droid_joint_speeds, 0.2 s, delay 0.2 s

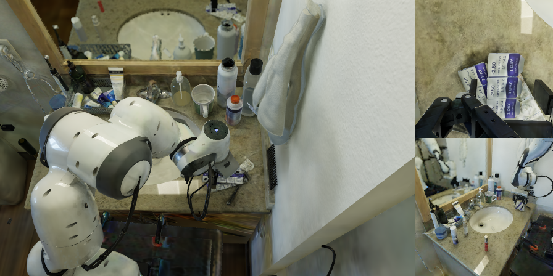R joints -12 21 -21 -142 22 160 37, 376 -273 37, -1 2 -100, 100 -1 -1, 68. Camera -65 -288 1186, 46 4 -89, 7 -100 -1

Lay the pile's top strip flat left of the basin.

[-0.02, 0.02, 0.02, 0.01, 0.01, 0.01, -0.01, 0.23]
